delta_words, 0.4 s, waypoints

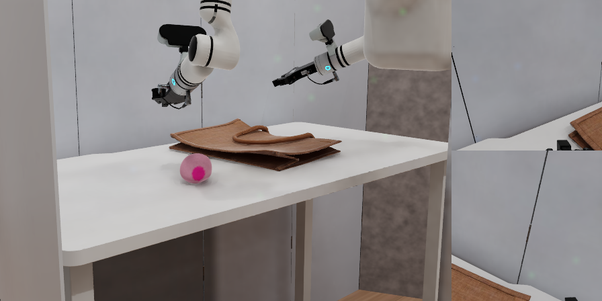R 142 160 1790, -82 39 42, 36 -23 91, 0. L -142 176 1457, -35 40 85, 93 9 34, 0. Camera 322, 0 19 98, 100 0 0

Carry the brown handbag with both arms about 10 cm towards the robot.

R right 41 down 50 near 86 tipnear 14 ccw 13 tipright 18 L right 90 down 38 away 1 tipnear 20 cw 19 tipright 6
